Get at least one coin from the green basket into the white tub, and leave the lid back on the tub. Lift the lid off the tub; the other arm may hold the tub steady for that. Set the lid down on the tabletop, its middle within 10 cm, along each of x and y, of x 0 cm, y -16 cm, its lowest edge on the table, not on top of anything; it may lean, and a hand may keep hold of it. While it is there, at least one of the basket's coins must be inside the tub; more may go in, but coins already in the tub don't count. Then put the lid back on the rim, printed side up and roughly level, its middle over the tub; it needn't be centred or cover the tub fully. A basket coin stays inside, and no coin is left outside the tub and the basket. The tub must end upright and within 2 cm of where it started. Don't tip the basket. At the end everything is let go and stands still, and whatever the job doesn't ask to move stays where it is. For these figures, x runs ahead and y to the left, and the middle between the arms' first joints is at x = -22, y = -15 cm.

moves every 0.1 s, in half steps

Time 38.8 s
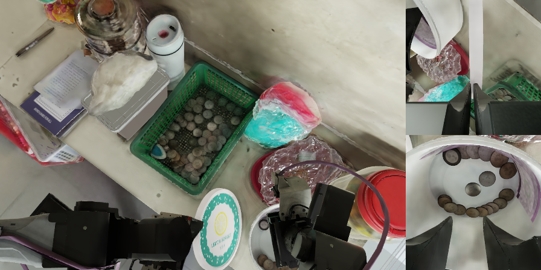C572 R542680249493598518599504516037 L498665256555583490418556516002

R506390522514500495500 L494510499
R509402526515500494500 L494510499
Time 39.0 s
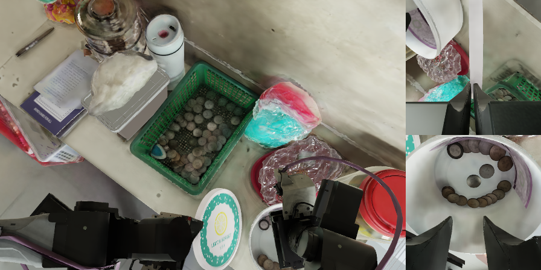C572 R542675249492598518599505516037 L498665256555583490419556516002

R508412521515502494500 L495510496
R506422518512502496500 L495510496
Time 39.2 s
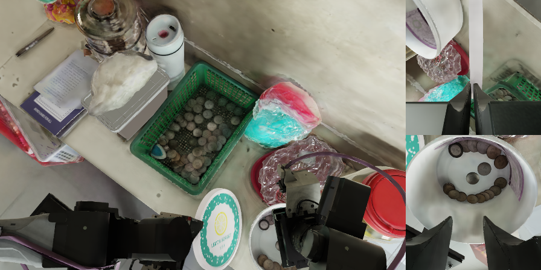C572 R543669250493598519599504517037 L498665256555583490419556516002

R506426515512502496500 L493510498
R505430516514500495500 L494510499
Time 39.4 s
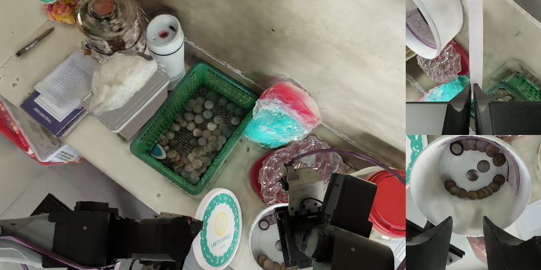C572 R543666250493598519599504517037 L498665256555583490419556516002

R504440512512500496500 L494510499
R504446512512502496500 L495510496
